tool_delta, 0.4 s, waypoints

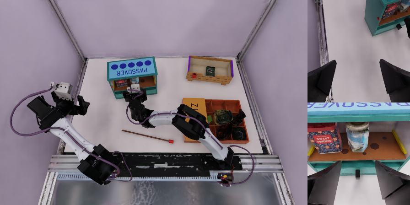R -128 813 543, -13 0 99, 99 0 13, 71. L -386 712 409, 19 43 88, 98 -1 -21, 90. Camera 954, -2 87 49, 100 2 0

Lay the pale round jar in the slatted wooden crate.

R501499576501501500501
